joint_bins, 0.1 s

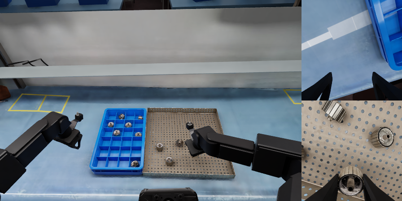R joints -64 37 88 -99 -77 -45 67, 456 -161 71, 16 5 -99, 32 -95 1, 34. L joints 61 -57 -67 82 75 -3 -83, 470 385 131, 5 -2 -100, -41 -91 0, 58. Camera -20 20 843, 73 2 -68, 0 -100 -3

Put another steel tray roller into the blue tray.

128 128 128 128 128 128 128 0 128 128 128 128 128 128 128 153
